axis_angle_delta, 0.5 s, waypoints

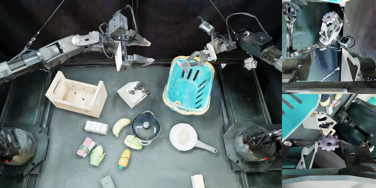R 253 -177 254, -17 90 -41, -60 23 76, 52. L 235 -42 352, 11 -96 -28, 99 11 -1, 62. Camera -160 -5 850, 44 -2 -90, -1 -100 1

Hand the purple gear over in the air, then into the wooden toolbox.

right position: -0.1 3.6 5.7; rotation: 0.56 0.62 -0.55 23.4; gripper: 3.7
left position: 0.3 -0.1 -0.2; rotation: -0.71 0.65 -0.28 1.6; gripper: 6.1
